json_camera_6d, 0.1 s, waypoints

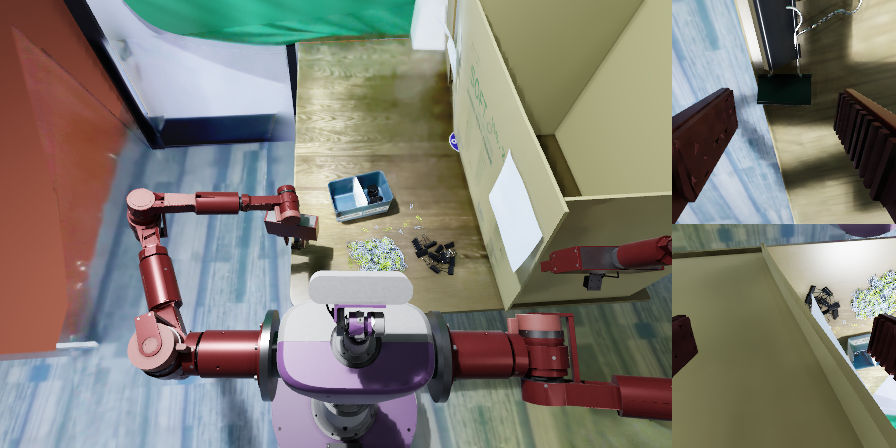R 509 94 893, -6 20 98, -100 -1 -6, 92. L -137 62 1373, 0 50 87, 99 14 -8, 49. Camera 1262, 0 -50 -87
{"right": {"position": [0.509, 0.094, 0.893], "rotation": [0.003, 0.979, -0.202, -0.998, -0.009, -0.055], "gripper": 0.092}, "left": {"position": [-0.137, 0.062, 1.373], "rotation": [0.164, -0.853, 0.495, 0.986, 0.143, -0.081], "gripper": 0.049}}

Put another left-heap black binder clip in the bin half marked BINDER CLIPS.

{"right": {"position": [0.509, 0.094, 0.893], "rotation": [0.003, 0.979, -0.202, -0.998, -0.009, -0.055], "gripper": 0.092}, "left": {"position": [-0.137, 0.069, 1.387], "rotation": [0.160, -0.853, 0.496, 0.987, 0.141, -0.076], "gripper": 0.050}}
